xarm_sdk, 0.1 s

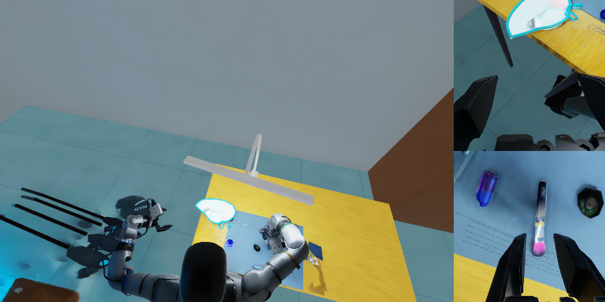R 237 -250 49, 0 0 -100, -25 97 0, 28. L 293 228 133, 38 -67 -64, -86 -50 2, 82. Camera -56 -37 1079, 62 -1 -78, 1 -100 2
right.set_servo_cartesian([236.5, -249.7, 49.4, -179.8, -0.1, -165.4])
right.set_gripper_position(293)
left.set_servo_cartesian([293.0, 227.7, 133.1, 178.4, -50.1, -58.6])
left.set_gripper_position(850)

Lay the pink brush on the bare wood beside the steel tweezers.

right.set_servo_cartesian([235.2, -248.5, 27.7, -179.8, -0.2, -165.3])
right.set_gripper_position(288)
left.set_servo_cartesian([293.0, 227.6, 133.1, 178.3, -50.1, -58.6])
